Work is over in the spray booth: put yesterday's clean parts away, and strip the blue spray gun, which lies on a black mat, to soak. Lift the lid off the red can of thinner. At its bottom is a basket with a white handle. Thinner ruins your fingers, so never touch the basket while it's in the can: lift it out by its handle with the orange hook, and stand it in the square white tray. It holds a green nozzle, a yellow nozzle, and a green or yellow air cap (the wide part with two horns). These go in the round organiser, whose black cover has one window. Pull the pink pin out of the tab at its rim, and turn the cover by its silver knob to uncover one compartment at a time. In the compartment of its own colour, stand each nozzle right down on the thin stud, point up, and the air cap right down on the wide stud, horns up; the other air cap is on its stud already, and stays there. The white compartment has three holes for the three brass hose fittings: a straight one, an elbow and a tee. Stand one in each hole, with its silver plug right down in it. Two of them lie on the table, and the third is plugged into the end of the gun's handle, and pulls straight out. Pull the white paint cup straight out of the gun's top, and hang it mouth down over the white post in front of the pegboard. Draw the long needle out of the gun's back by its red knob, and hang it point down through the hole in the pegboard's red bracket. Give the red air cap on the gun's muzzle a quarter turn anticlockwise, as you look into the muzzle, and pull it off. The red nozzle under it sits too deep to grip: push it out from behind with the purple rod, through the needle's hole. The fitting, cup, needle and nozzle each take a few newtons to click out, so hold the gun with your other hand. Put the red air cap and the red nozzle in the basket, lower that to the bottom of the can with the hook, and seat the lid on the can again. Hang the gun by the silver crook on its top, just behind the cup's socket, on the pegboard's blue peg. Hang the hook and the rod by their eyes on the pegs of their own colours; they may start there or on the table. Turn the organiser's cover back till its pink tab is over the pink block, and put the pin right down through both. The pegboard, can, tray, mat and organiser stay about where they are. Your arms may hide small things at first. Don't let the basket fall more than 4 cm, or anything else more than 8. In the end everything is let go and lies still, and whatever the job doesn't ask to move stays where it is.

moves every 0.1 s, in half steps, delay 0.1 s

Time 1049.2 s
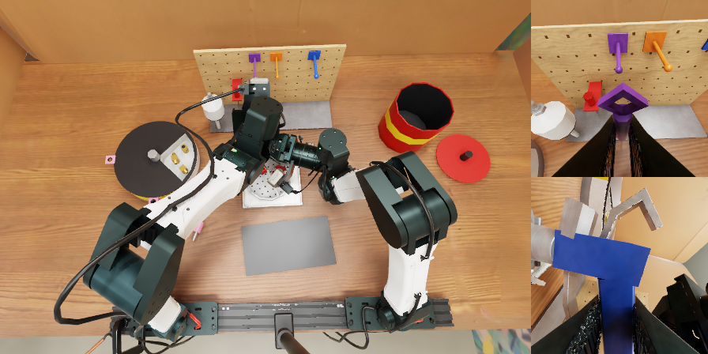C570 R492670333406507532486403480028 L493657355499545589600502500014

L489518525500494500490
L490520526499494498490
L487522526499494498490
L490522526501494497490
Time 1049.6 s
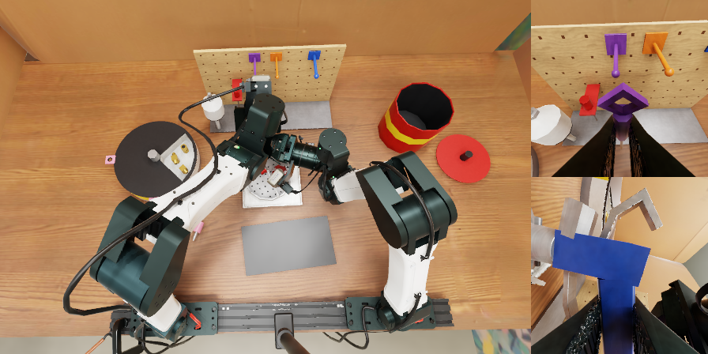C570 R492670333406507532486403480028 L494658358498544590600501501014

L489522525
L487522518
L485520513
L485518513
